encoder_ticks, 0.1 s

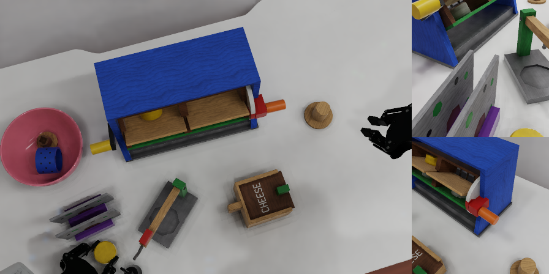R joints 68 51 -48 103 -86 -47 3, 341 -270 171, 51 44 -74, 64 -77 -1, 19. L joints -27 -83 17 -47 127 52 -15, 294 225 18, 44 -64 -63, -83 -56 -1, 40. Camera 179 64 947, 28 -9 -96, -30 -95 0
2821,2628,1501,3217,1073,1514,2078,19,1737,1101,2237,1510,3492,2638,1880,40

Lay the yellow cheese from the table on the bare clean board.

2821,2628,1501,3217,1073,1514,2078,20,1738,1105,2234,1504,3490,2636,1884,27
